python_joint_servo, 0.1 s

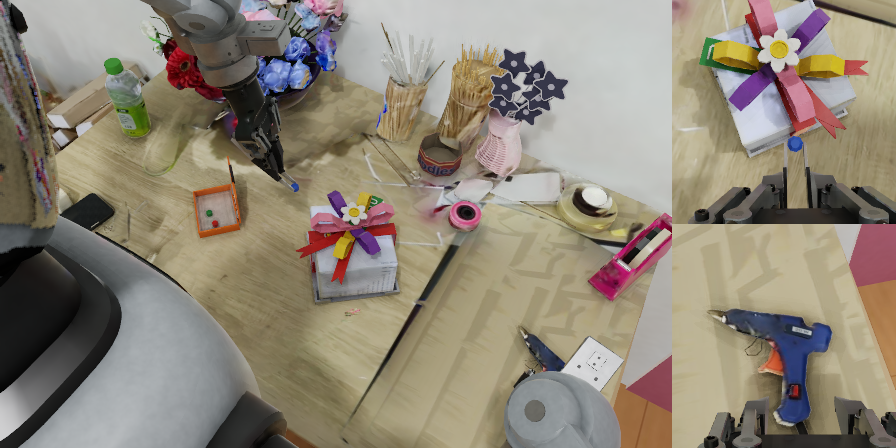R joints 59 -6 -128 134 112 -17 55, 347 -362 104, 48 -12 -87, -22 -98 1, 46. L joints 101 67 -43 -111 -97 20 34, 408 139 238, 3 -27 -96, -96 -28 4, 19. Camera -14 -225 848, 50 31 -81, 52 -85 0
right.servo_j([1.027, -0.106, -2.232, 2.343, 1.949, -0.299, 0.959])
right.gripper.move(0.046)
left.servo_j([1.755, 1.171, -0.758, -1.932, -1.701, 0.354, 0.597])
left.gripper.move(0.019)

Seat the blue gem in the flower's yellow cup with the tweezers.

right.gripper.move(0.047)
left.servo_j([1.778, 1.201, -0.791, -1.903, -1.702, 0.349, 0.607])
left.gripper.move(0.016)
